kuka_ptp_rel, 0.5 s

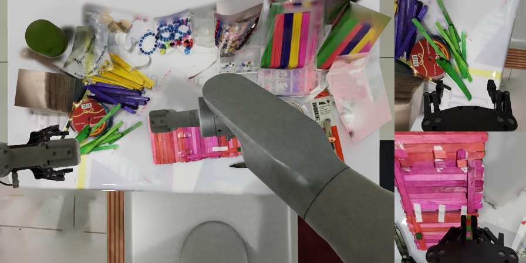R joints 30 -1 -74 -39 -27 34 44, 339 -29 17, 5 0 -100, 99 10 5, 8. L joints -37 62 93 -85 -15 14 -31, 261 298 95, 2 -26 -96, -99 -11 1, 68. Camera 304 -2 706, 0 4 -100, 0 -100 -4

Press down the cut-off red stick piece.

R: GRIP(22.5)
L: GRIP(69.2)
